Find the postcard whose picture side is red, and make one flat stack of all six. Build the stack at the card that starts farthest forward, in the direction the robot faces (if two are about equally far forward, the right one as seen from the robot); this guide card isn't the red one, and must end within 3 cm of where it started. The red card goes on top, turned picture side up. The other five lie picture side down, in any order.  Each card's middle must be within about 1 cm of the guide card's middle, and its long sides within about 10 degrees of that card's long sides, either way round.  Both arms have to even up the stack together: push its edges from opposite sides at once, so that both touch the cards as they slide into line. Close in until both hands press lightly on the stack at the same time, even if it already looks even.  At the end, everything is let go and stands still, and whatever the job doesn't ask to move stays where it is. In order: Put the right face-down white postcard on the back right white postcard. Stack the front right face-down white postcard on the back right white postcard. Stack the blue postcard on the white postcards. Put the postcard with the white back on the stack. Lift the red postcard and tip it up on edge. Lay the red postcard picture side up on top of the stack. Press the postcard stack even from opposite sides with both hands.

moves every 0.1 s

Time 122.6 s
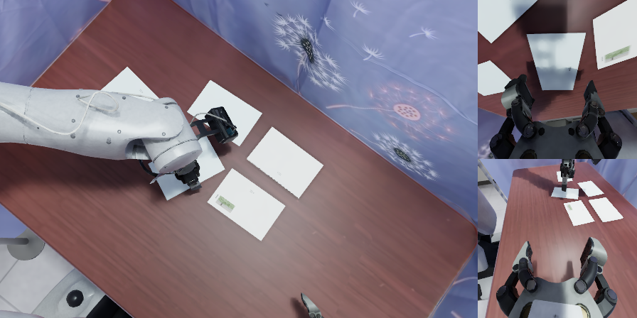C579 R521714224441537572578500563100e558625136 L475730294501600500548500412099e399643297

R496505515494499492500 L498475508501502493500
R494501526492498489500 L498475517503504487500
R493502530490498487500 L496481521503505484500
R492500533491497487500 L491488522503504483500
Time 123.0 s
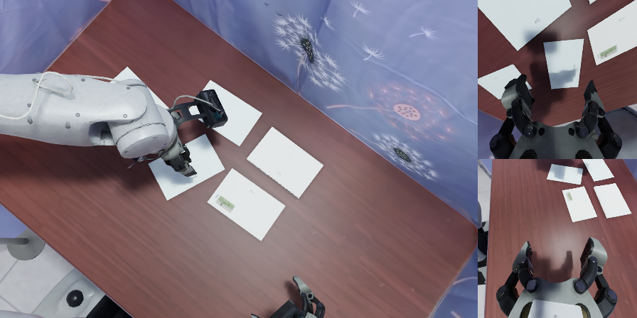C579 R519718232448557564576497565100e560624140 L475721301521598504542495409099e386640298

R491501532490496487500 L491491522504504483500
R491501532490496486500 L490493521504504483500
R490500532490496486500 L490493521504504483500
R489501531489495487500 L489493522505503484500
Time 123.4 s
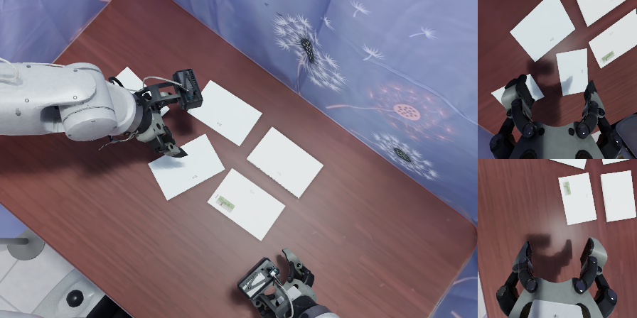C579 R516721243459577550573495568100e563624153 L473717310546588508533491406099e369636295

R489502532489495487500 L490493523505503484500
R491503533489495487500e500505553 L490493522505504484500
R491503533489495487500e495506555 L489494524506503484500
R489504532489495488500 L489495525506502484500
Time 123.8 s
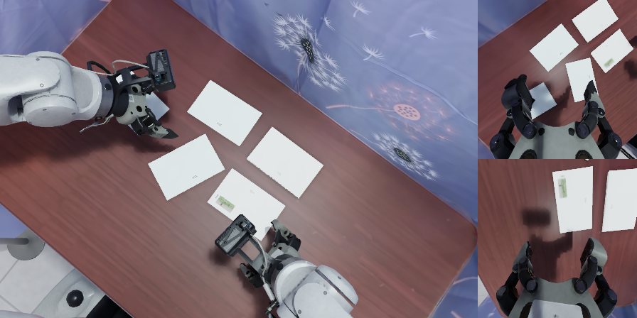C579 R513723254473591532568494573100e562625175 L471712319568572511525491404099e359633292

R488505531488495488500 L489496524506502484500
R490504533488495487500 L489495524507502485500
R490503534489495487500 L488496524507502485500
R490506531489495489500 L490496522506502486500
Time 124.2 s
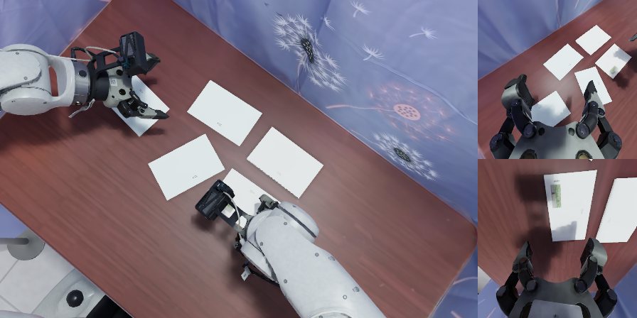C579 R510727265489599513563497578100e554626198 L468708329584552514519495402099e355633289

R491507527491495492500 L490499518505501489500
R493507522493497493500 L493498514504501491500
R494505513496498496500 L497500507502501495500
R495507507498499498500e490509509 L498501505502500497500
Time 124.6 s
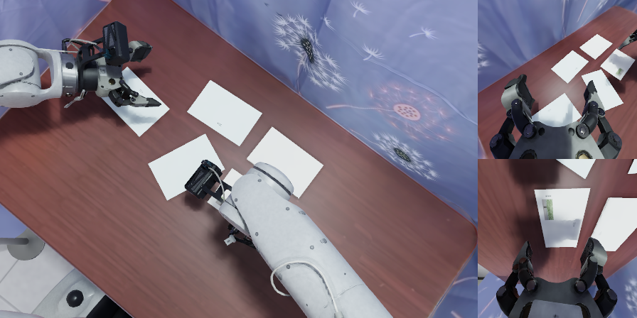C579 R508729272497600504560499580100e545628210 L465707334590541515518498402099e355634288

R498509504498500499500e492511505 L499500503502501496500
R497509504498499499500 L498501503501501497500
R499507504 L499501503501500498500
R499506504 L500501503501500498500
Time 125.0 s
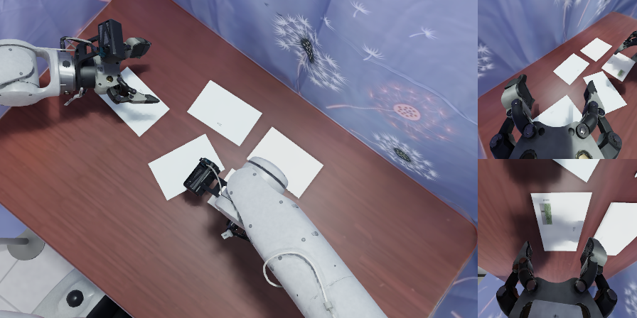C579 R508732273499600501559500581100e542631212 L465706336592537516517500401099e355635288

R499507503499500499500 L499501502501500498500
R499507503 L499501502501501498500
R499505502499499499500 L499501502
R500503501 L500502501
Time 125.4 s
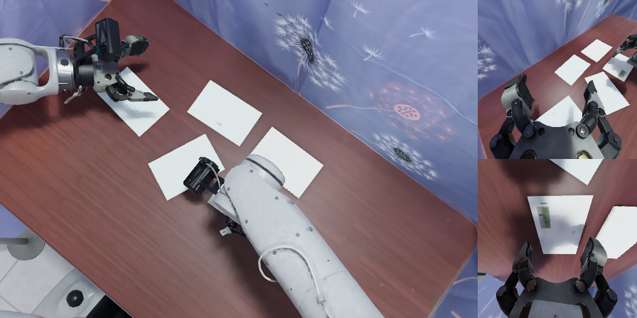C579 R508735274500600500559500581100e540632214 L464706337593534515516500401099e356636288

R499501501 Le499505497
R500500501 Le499505497
hold
L500502499
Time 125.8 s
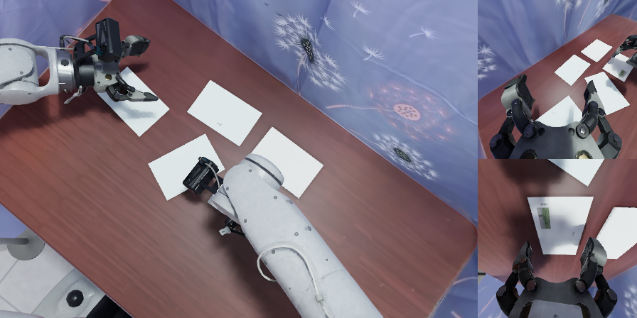C579 R507735274500600500559500581100e540632214 L464706337593534515516500401099e356637288

hold
hold
hold
hold
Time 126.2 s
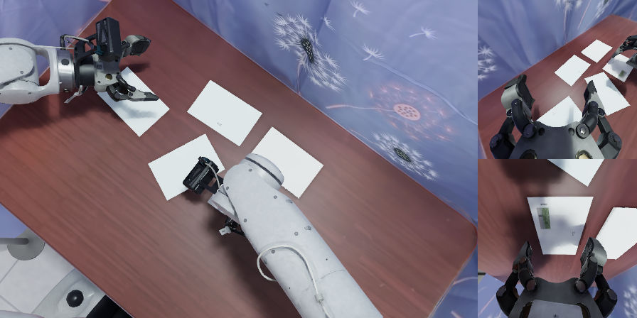C579 R507735274500600500559500581100e540632214 L465706337593534515516500401099e356637288

hold
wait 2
R500503501
R500505501
R500505500
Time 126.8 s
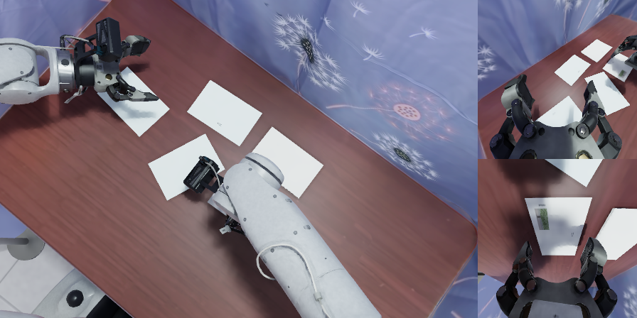C579 R508736274500600500559500581100e539633214 L465706337593534515516500401099e356637288

R500506500
R500507501500501500500
R499505500
R499505499
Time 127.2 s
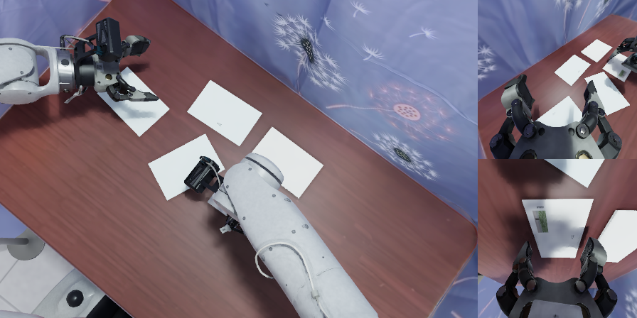C579 R508738274500600500559500581100e539634215 L465706337593534515516500401099e356637288

R500507500
R500506499
R499503499
R499503500
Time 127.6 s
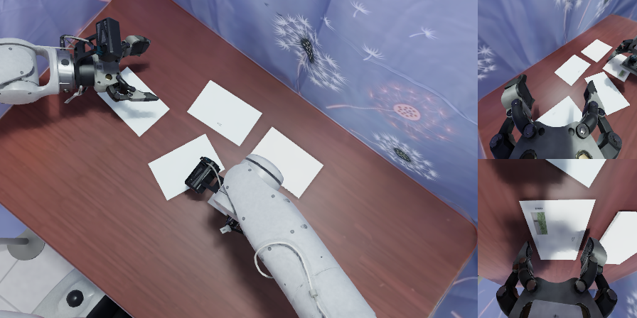C579 R508739274500600500559500581100e538635215 L465706337593534515516500401099e356637288

R499503500
R499503499
R499503499
R500504499
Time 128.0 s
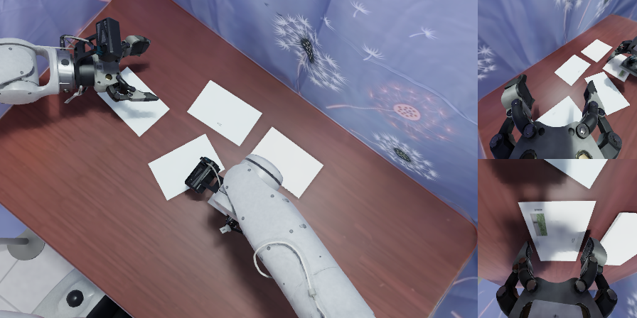C579 R508740275500600500559500581101e538635215 L465706337593534515516500401099e356637288

R500504499
R500500500
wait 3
R500499500
hold
R500499500500500500484
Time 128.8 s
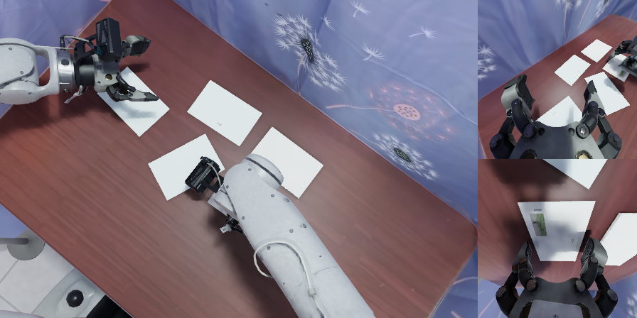C579 R508740275500600500559500581099e538635215 L465706337593534515516500401099e356637288

R500498500500500500485
R501499501500500500481
R501500500500500500488
R502500500500500499492
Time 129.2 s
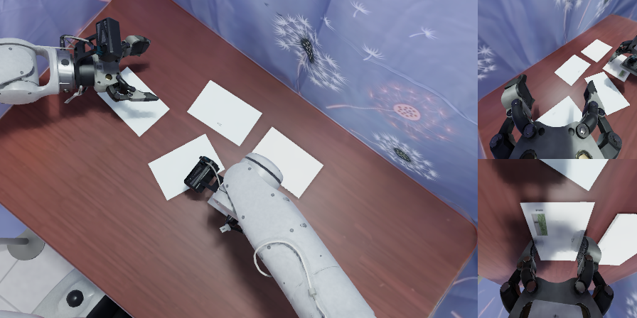C579 R507739275500600500559500581084e538635215 L465706337593534515516500401099e356637288

R502500499500500499493
R502500499500500500493
R502500500500500500494
R502494500500500499504
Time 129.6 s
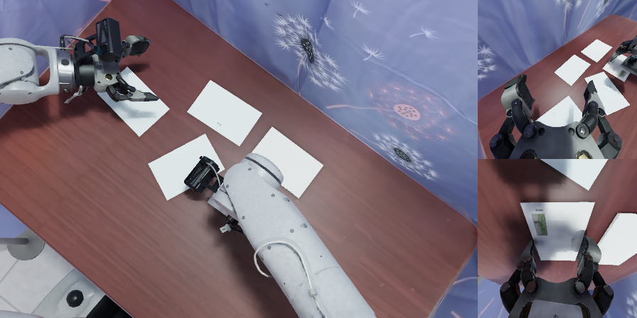C579 R508739275500600500559500581084e538634215 L465706337593534515516500401099e356637288

R502487501
R509475512502501499500
R518466522504503499500
R522465527504503498500
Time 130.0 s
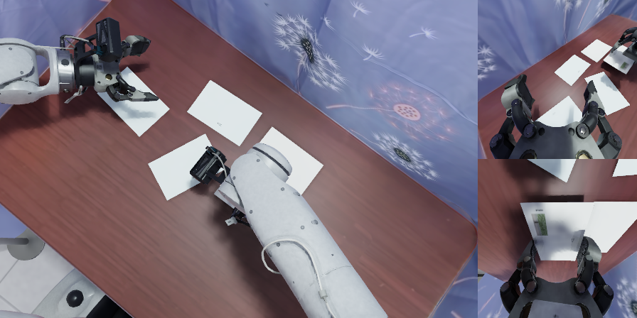C579 R513730279502600502560497580084e540630215 L465706337593534515516500401099e356637288

R523468527504503498500
R514481518502502499490e501496500
R504492507501500500504e500502499
R498500501
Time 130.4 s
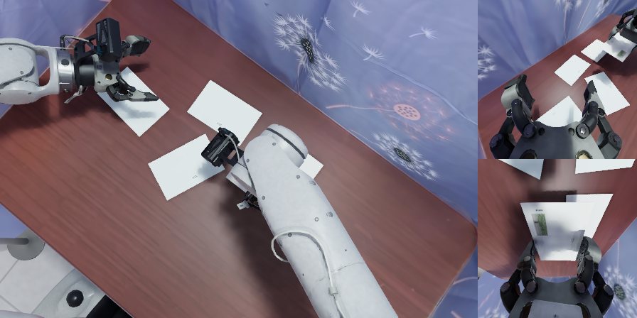C579 R518723285504600505562494578084e540628215 L465706337593534515516500401099e356637288

hold
hold
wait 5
R509504510
R519508521
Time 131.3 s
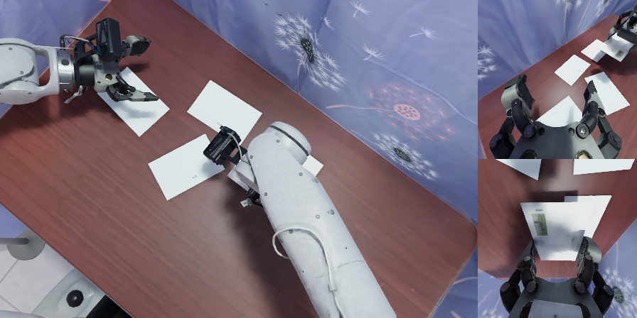C579 R520724288503600505561494579084e538629216 L465706337593534515516500401099e356637288

R523513525
R521517525
R514514516
R508516510
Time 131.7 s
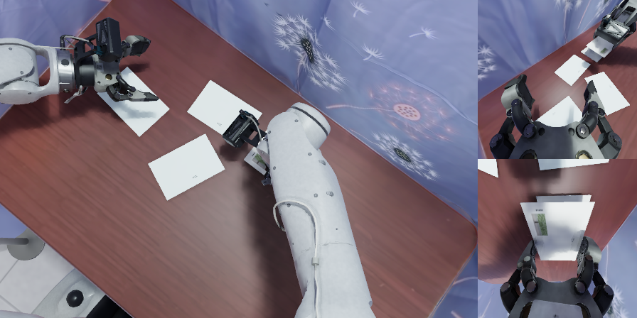C579 R527730296503600505562494579084e529634222 L465706337593534515516500401099e356637288

R506520509
R503520504
R500515501
R499508500499500500517
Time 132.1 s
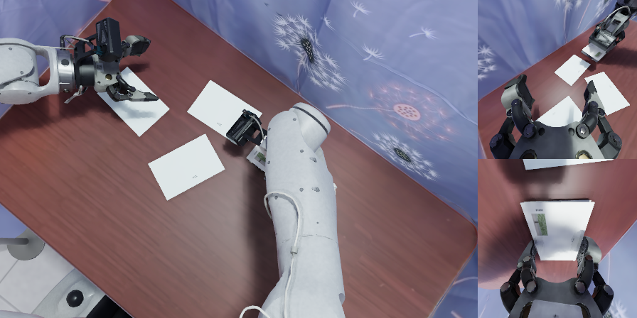C579 R529736298503600505562494579086e522639224 L465706337593534515516500401099e356637288

R500503500499500500517
R499500500500500500512
hold
hold
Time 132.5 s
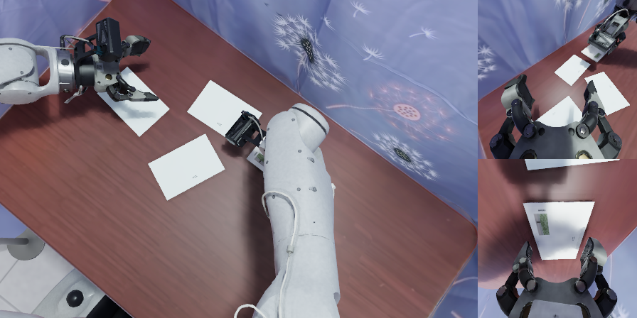C579 R528737297503600504562495579100e520639224 L465706337593534515516500401099e356637288

R502498501
R501499501
R501493501
R500488500
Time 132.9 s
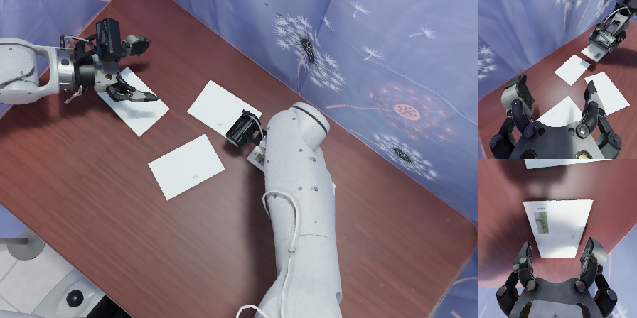C579 R528735297503600504562495579100e522638224 L465706337593534515516500401099e356637288

R500479501
R500474501
R501482502
R501494501
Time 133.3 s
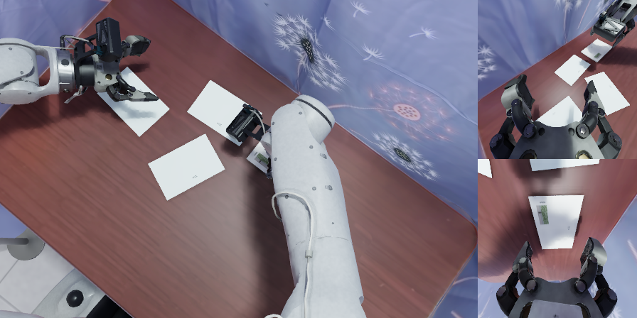C579 R529728298503600504562495579100e527633223 L465706337593534515516500401099e356637288

hold
hold
hold
R499492495502500502500 L498503499502501504500
R500484491504501504500 L495506499505502509500
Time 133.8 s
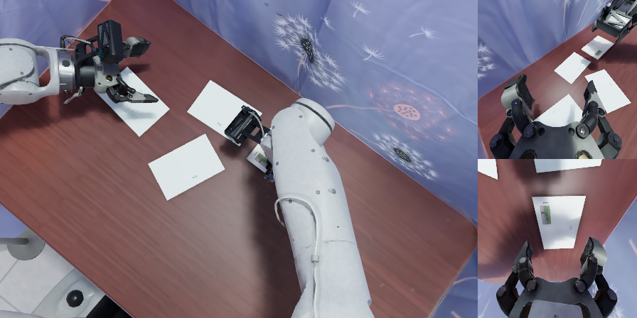C579 R528726297501600506562494578100e532632220 L464708336591538515515503401099e355637288

R503483483508502507500 L494505499507504513500
R505487477510502510500 L493506499508505515500
R505492472510502511500 L493506500508506515500
R506494472511503510500 L492506499508506515500
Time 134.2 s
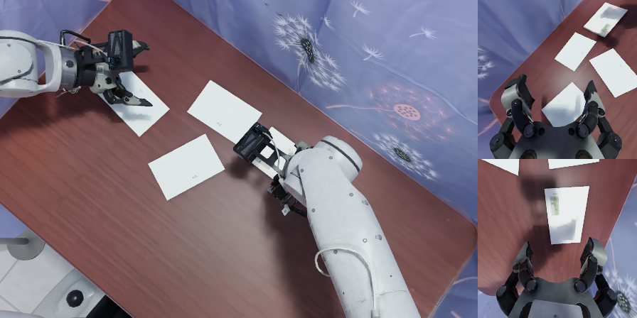C579 R528722288488597521565492575100e549628205 L461712336581556513505516401099e355633289

R505495472511502510500 L493506499507507515500
R504495471510502511500 L493506499507508515500
R505496471510503511500 L493506500507508515500
R504498471510503511500e516509449 L494506498506508515500
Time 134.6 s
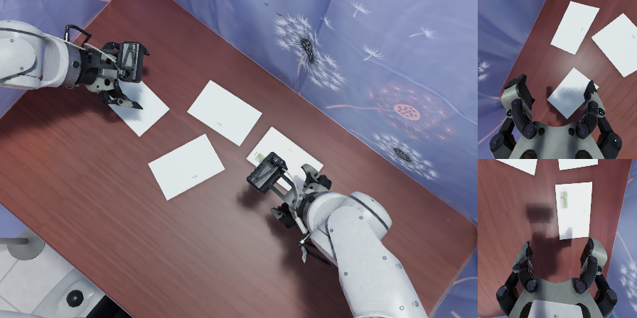C579 R529719278475590537569490572100e559628186 L456716335567573512490525404099e356631290

R503498471509503511500e512510450 L495507497505509515500
R502499470509503512500 L496506497505510515500
R503499470509502512500 L496506499505510515500
R503499470509502512500 L495506499504510514500
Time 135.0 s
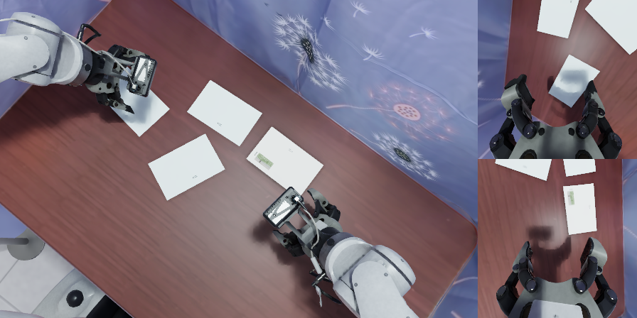C579 R530717268461578550572491569100e562631168 L453720334550586508470526408099e360631293

R503498471509503511500 L494507499503510514500e513506505
R503499470509502511500 L493508500503510515500e515507505
R503499470509502512500 L496508499502510514500
R503500469508502512500 L495507499502510514500
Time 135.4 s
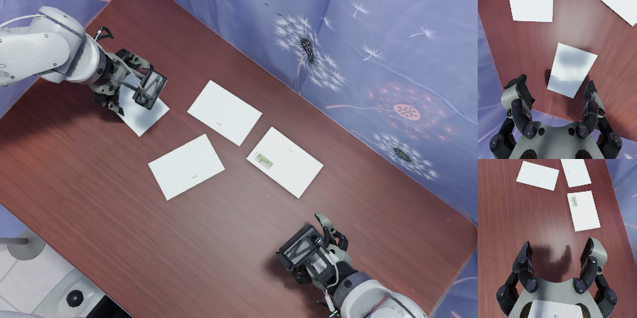C579 R530715258451561562575494566100e562631154 L449724333531595505451520415099e366633295

R503501469508502511500 L494508500502511514500
R504501470508502511500 L494509500501511515500
R504501471507501511500 L495511500500511514500
R503502475506501509500 L497511499499509511500e525494510
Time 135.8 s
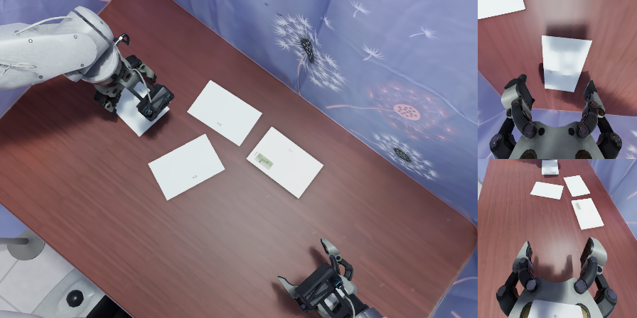C579 R531713247443544570577497564100e560631146 L447728332511599502435508425099e375634298

R502503481504501507500 L496510500500506508500e520490509
R501503487502501505500 L497508502500504505500
R501503491 L499509502500502503500
R500502493501500502500 L499509501500502502500
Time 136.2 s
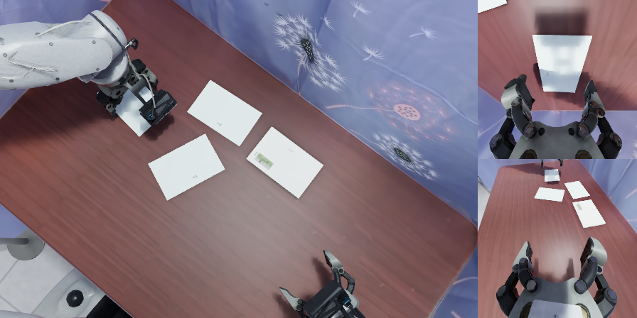C579 R532713243441537572577499563100e560632144 L446732333504600501430504428099e381633300

R500501494 L499508499e510492504
R500502494501500502500 L498508499499501502500e510490505
R500502494 L497506502500501503500
R500503494500500502500 L500506501
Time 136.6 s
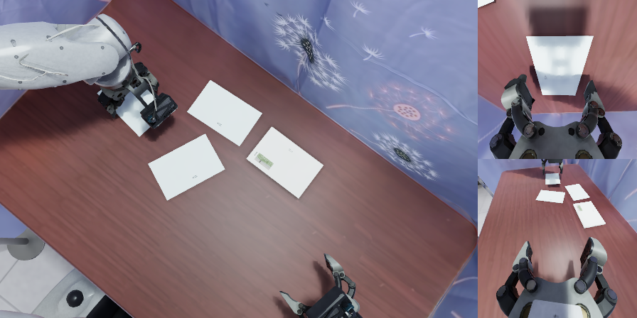C579 R532713242441534573577500563100e560632144 L445735332502600501429502429099e384631301

R500502495 L500505499500501501500
R500502496 L499503499e506493503
R499502497 Le505492503
R499502498 L500499502
